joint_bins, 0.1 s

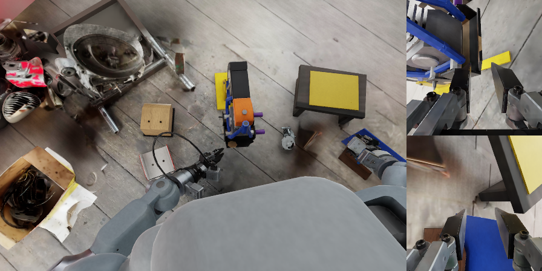R joints -109 -7 -9 100 40 9 35, 220 -567 172, 58 -16 -80, 58 -60 55, 32. L joints 68 -54 24 -99 44 0 10, 278 -78 159, 41 -75 -52, -70 12 -71, 22. Camera 102 32 1203, 24 -5 -97, -22 -98 0

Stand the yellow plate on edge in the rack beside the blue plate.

132 146 132 123 108 117 133 99 128 128 128 128 128 128 128 57
